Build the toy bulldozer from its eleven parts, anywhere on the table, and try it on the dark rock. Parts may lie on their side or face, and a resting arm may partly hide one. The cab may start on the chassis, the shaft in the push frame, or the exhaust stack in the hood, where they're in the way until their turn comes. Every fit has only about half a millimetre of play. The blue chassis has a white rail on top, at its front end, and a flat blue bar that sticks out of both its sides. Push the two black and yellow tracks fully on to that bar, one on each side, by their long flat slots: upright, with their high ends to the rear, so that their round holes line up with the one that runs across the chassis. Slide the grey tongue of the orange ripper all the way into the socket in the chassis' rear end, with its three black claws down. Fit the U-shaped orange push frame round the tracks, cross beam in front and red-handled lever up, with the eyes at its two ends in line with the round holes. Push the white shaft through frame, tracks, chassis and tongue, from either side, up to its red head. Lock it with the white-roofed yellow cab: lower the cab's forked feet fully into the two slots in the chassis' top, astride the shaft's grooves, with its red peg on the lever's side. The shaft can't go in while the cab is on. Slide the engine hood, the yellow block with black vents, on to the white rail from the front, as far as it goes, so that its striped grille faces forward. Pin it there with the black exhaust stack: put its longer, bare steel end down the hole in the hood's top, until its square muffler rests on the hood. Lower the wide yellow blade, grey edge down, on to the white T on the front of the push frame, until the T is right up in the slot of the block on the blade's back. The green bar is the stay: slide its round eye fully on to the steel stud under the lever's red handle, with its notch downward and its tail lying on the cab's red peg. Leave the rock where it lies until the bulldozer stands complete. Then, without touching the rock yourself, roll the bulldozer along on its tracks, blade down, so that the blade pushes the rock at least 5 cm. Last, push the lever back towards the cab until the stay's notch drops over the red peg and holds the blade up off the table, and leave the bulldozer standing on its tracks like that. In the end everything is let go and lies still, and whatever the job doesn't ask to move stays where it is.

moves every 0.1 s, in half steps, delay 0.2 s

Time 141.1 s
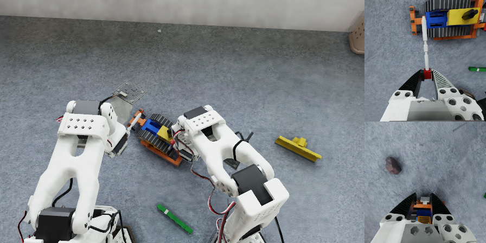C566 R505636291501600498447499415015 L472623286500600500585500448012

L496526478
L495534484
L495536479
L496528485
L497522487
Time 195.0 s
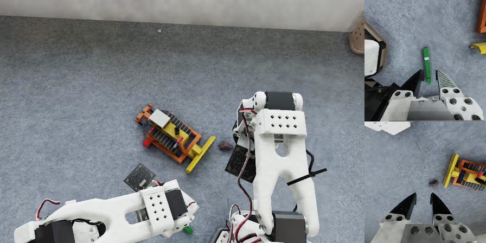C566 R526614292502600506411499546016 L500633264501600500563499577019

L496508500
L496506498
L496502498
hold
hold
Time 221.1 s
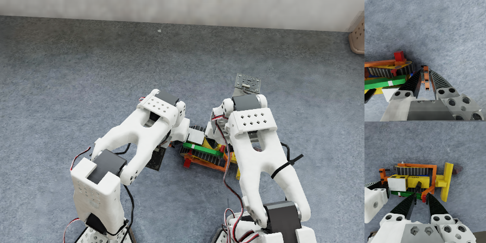C566 R521619290500600499595499468008 L493634300500600500406500533007

R479490507498498499507
R482492504
R487496503
R490500502
R500502500502496501500
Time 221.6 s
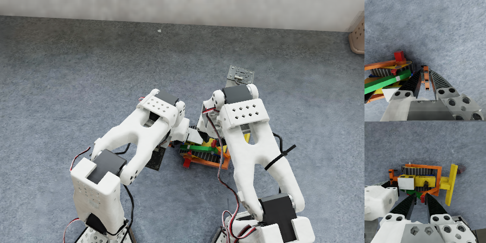C566 R518617292500600498594499467007 L493634301500600500406500533007

R507504499504496502500
R511506496
R512508495
R509508496
R507508495
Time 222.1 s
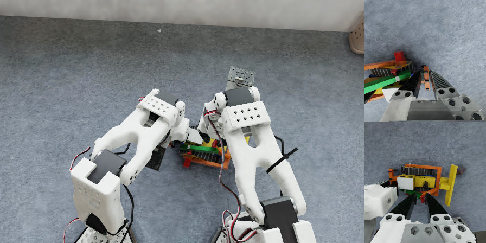C566 R520618291500600500595500468007 L493634301500600500406500533007

R504504497498500499514
R501502498498500499506
hold
hold
hold
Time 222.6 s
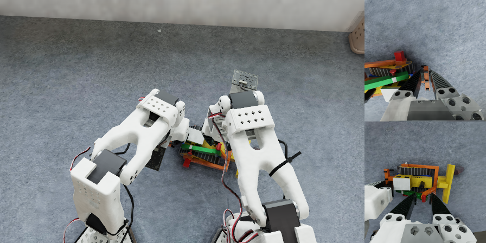C566 R521619291500600499595500468014 L493634301500600500406500533007

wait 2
R496498500
R491496500
R493480501498500499500
R495462502
R495474502
R495492502
R496500498
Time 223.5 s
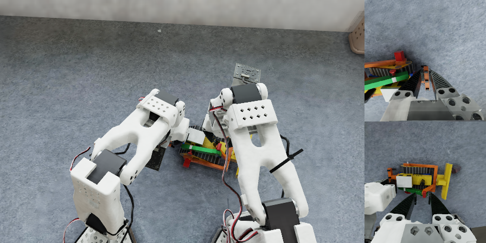C566 R521614291500600500595500468013 L493634301500600500406500533007

R496500498
R496500500
R496500498
hold
hold
hold
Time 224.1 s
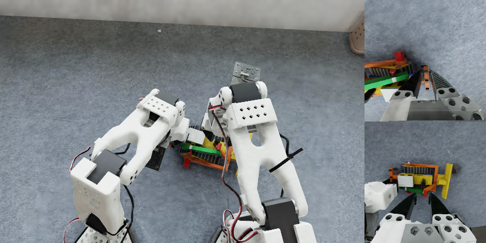C566 R520614291500600499595500468013 L493634301500600500406500533007

R521494504508514502512 L500498500503502499514
R542488506513530502512 L499498502503502499508
R555484506517538502513 L505496498500500500507
R555486501516536499507 L509490500
R534492499511522501500 L507476499
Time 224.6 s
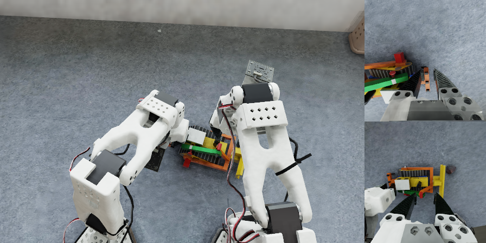C566 R526612291500600505589502455025 L493634300500600500406500533015

R513498500504508500500 L506460501
R504500502 L485458512504490497510
R504498502 L467468521504480497510
R504500502 L461476523504478497507
R504500500 L477484515504488497500
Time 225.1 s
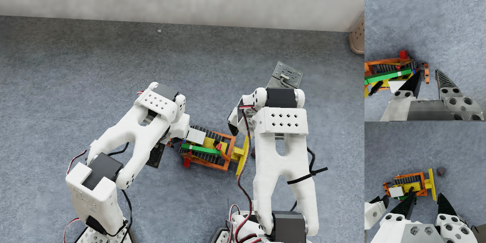C566 R529611291500600508585504448029 L490628301499600498404500527023

R504500500 L481486511503490499505
L478484512503488499505
L478484512503488499500
L482486509503492499500
L485488508503492499500
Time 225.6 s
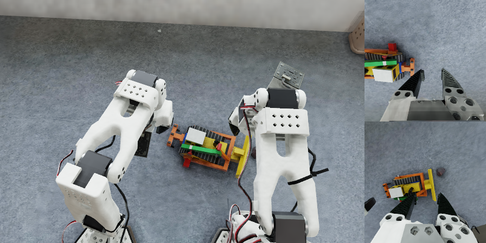C566 R530611291500600508585504447029 L485625303499600498401500516029

L486488506503492499500
L487488509505492498500
L487488509505492498500
L490490506
L496492504
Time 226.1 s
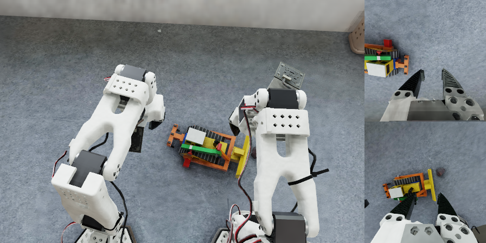C566 R530611291500600509585504447029 L481623304500600498401500510029

L498494504
L498494504
L498494504
L498494504
L498496504
hold
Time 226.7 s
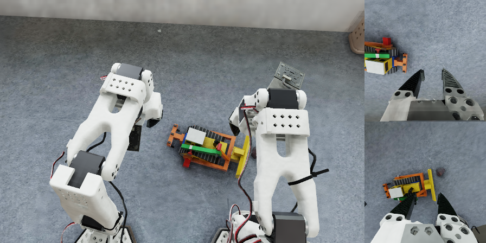C566 R530611291500600509585504447029 L481622304500600499400500509029

hold
hold
hold
hold
hold
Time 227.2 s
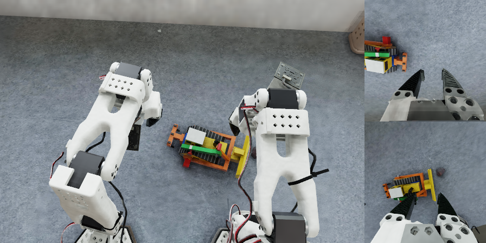C566 R530611291500600509585504447029 L481622305500600500400500509029

hold
hold
hold
hold
hold
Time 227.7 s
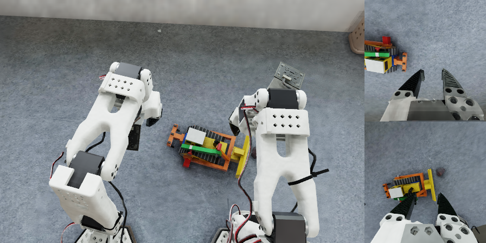C566 R530611291500600509585504447029 L481622305500600500400500509029

hold
hold
hold
hold
hold
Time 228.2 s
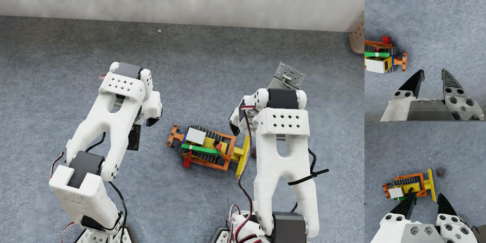C566 R530611291500600509585504447029 L481622305500600500400500509029

done
